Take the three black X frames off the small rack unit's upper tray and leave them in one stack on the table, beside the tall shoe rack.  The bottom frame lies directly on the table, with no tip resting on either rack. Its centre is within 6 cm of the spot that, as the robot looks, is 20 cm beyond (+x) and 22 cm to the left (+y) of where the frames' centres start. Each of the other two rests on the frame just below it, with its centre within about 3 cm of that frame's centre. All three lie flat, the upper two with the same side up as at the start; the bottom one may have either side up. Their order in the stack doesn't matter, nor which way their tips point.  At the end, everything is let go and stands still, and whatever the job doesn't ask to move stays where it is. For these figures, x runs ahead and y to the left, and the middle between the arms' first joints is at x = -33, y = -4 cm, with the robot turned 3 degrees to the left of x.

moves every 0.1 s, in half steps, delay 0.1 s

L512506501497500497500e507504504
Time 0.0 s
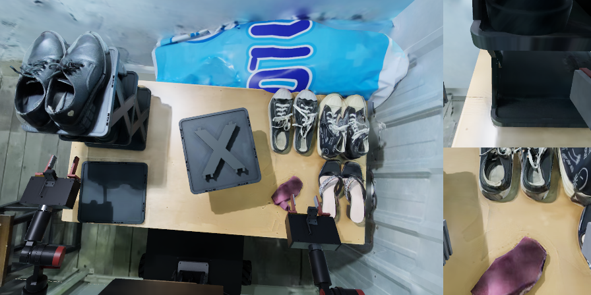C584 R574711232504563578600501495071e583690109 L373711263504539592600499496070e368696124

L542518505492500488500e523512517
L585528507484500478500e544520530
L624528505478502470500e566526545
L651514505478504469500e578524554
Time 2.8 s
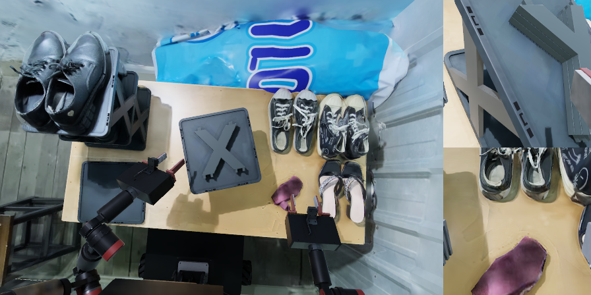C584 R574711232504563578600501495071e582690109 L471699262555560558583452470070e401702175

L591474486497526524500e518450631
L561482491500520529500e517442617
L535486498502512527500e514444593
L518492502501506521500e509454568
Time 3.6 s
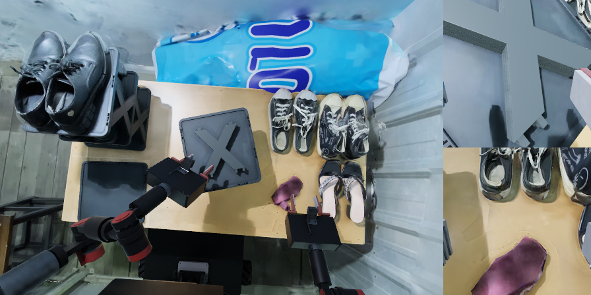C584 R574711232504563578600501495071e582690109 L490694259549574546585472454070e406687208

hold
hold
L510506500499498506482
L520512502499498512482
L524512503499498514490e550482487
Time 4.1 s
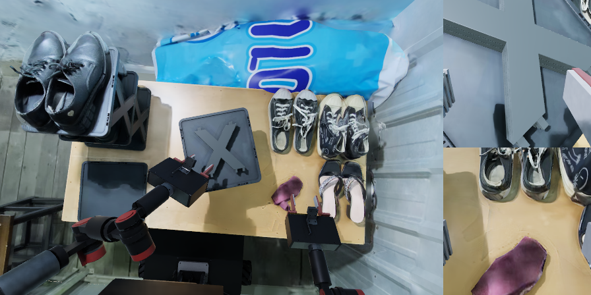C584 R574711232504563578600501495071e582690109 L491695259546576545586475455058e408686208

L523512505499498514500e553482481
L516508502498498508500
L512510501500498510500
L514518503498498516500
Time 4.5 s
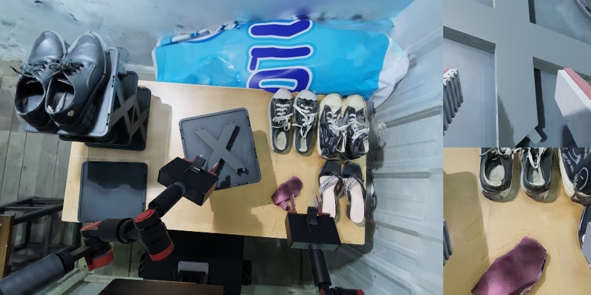C584 R574711232504563578600501495071e582690109 L495698260538580545588482456053e416682206

L518516504498498516500
L514510503500498510500e531484491
L508512502500498510500e527488488
L504518499497496514500
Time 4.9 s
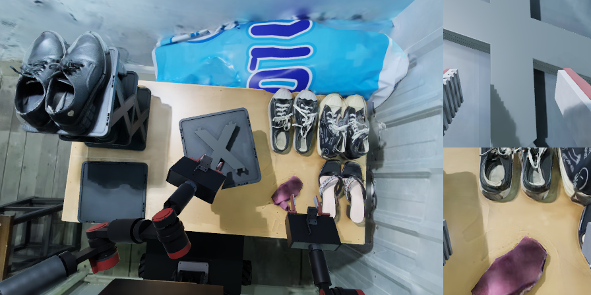C584 R574711232504563578600501495071e582690109 L498701261529584546590491458053e422678206

Re500500500 L502510498498498508500e508484508
L502508500501498506500
Re500500500 L502508502501500506500e501488513
L502508500500500508500
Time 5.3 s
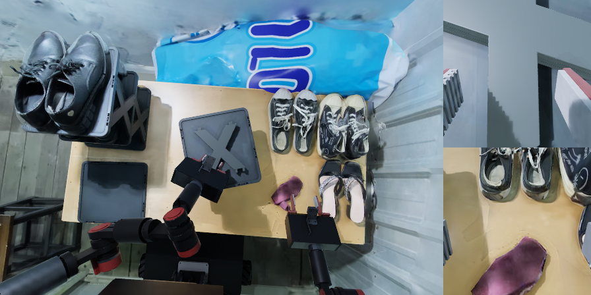C584 R574711232504563578600501495071e582690109 L498704261523586545591497459053e424675207

Re500500500 L500504502e501486513
L500504502
L502506502
L500512500
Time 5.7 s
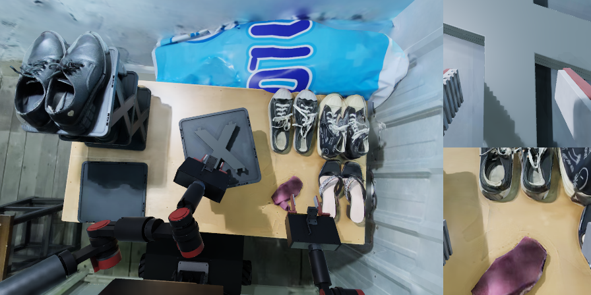C584 R574711232504563578600501495071e582690109 L499704261521587545591500459053e425673209

L500512500
L500512500e505506485
L500510500e507506485
L500510498
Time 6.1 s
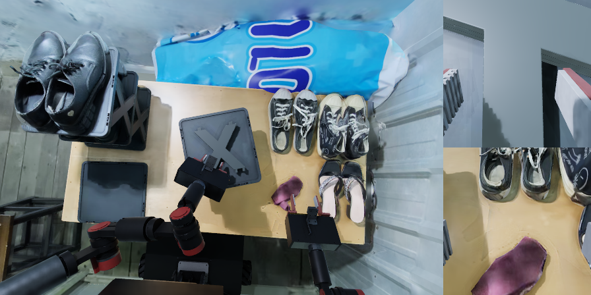C584 R574711232504563578600501495071e582690109 L499707261520587545592500460053e424675208

L500508500
L500508500
L500508500
L500508500
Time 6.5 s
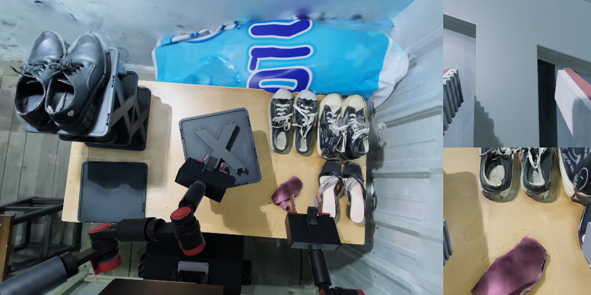C584 R574711232504563578600501495071e582690109 L499708260521587545591499460053e425676206

L500508500
L500508500
L500508502e507504487
L500508502e507506487
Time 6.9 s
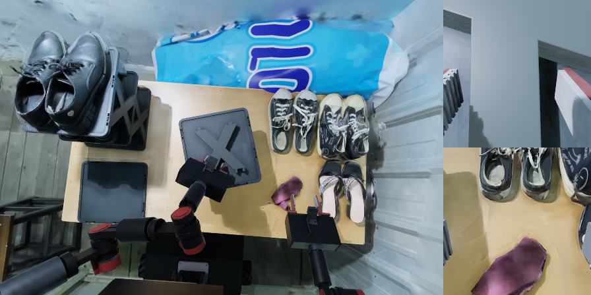C584 R574711232504563578600501495071e582690109 L499710261520587545591500459053e424676206

L500510498
L500504500
hold
hold
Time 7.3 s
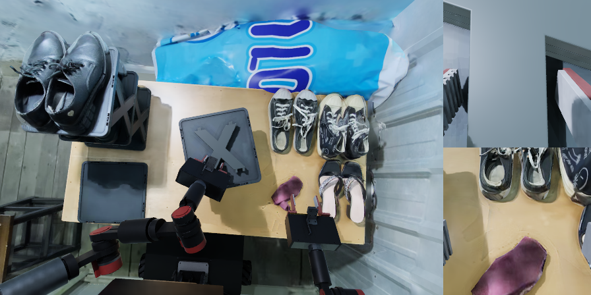C584 R574711232504563578600501495071e582690109 L499712261520587545592500460053e425677204

hold
L500504500500500500488
L500506500500500502488
L500504500500500502460
L500500500500500500460
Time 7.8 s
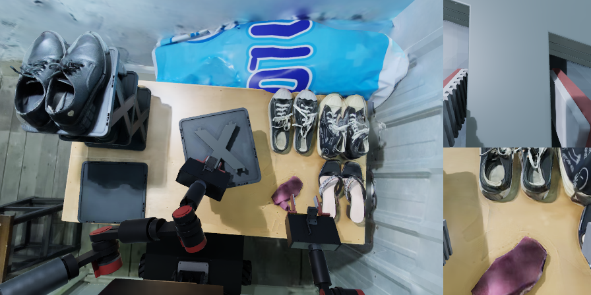C584 R574711232504563578600501495071e582690109 L499713261520587545592500460037e425677204

L500500500500500500469
L500500500500500500469
L500500500500500500469
Re500500500 Le497500505
L500488500
Re500500500 L500486500e498494510
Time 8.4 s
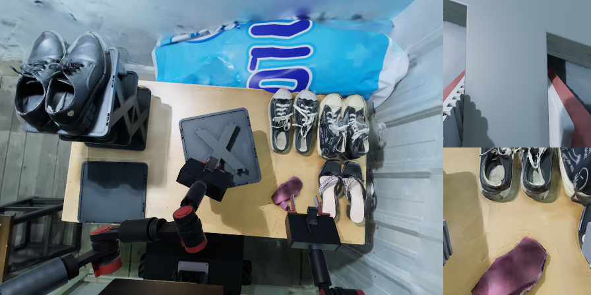C584 R574711232504563578600501495071e582690109 L499712260520587545591500459032e425677205

L500482500
Re500500500 L500488502e498494510
L500484502
Re500500500 L500486500e500492508
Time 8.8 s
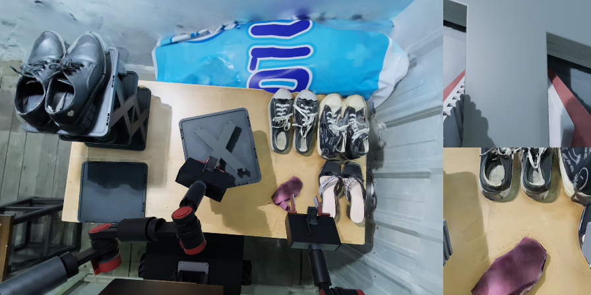C584 R574711232504563578600501495071e582690109 L499709260520587545591500459032e425675207

L500482500
Re500500500 L500488500e500492510
L500484500
L500484500
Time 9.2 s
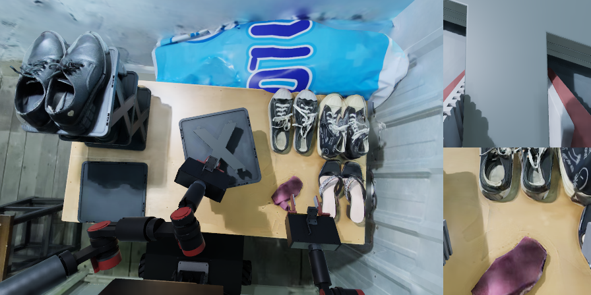C584 R574711232504563578600501495071e582690109 L499706260520587545591500459032e425674208

L502490500
hold
hold
hold
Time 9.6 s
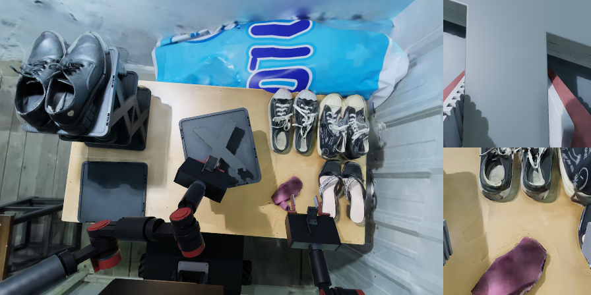C584 R574711232504563578600501495071e582690109 L499705261520587545591500459032e425673209

hold
L496500509e498500502
L486502536500498500490e496496509
L472502570502496502490e492488519
L458500597501494504490e490480526
L443496616501494504490e489474532
